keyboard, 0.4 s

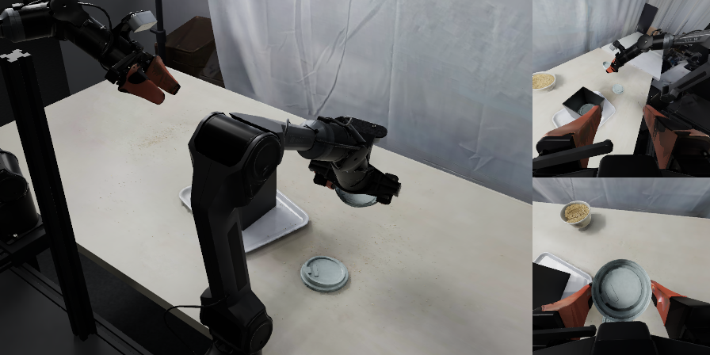R 168 683 937, 24 80 56, 90 4 -44, 90. L -183 510 997, 80 50 -33, -23 -26 -94, 65. Camera 834, 0 57 82, 100 1 0

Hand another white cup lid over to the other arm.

R> a43 r35 w3 i6 q9 l3 x4 L> a3 r20 s7 k9 q3 l2 x10
